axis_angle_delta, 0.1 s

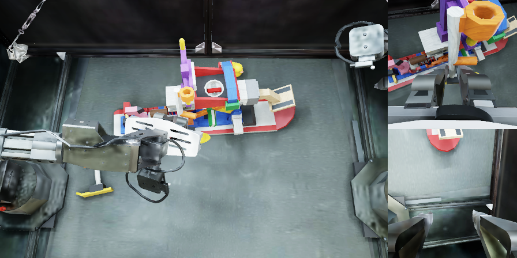R 207 -333 286, 19 9 -98, 98 -1 19, 48. L 130 56 204, 55 -26 -79, -26 -96 13, 11. Camera -127 -7 849, 35 5 -94, 3 -100 -4

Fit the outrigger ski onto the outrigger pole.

right position: 0.0 0.0 0.0; rotation: -0.30 -0.06 -0.95 0.1
left position: 0.0 -0.1 -0.9; rotation: 0.36 -0.93 -0.10 3.3; gripper: 0.0
